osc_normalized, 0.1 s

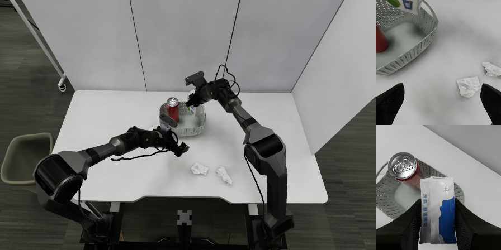R 480 -29 203, 45 34 -83, 61 -79 2, 35. L 295 38 160, 37 -49 -79, -64 -75 16, 99. Camera -146 -15 959, 55 1 -84, 3 -100 1

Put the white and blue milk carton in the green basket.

[0.008, 0.004, -0.002, 0.000, -0.002, 0.004, 1.00, -0.020, 0.014, -0.037, 0.041, -0.011, -0.010, -1.00]
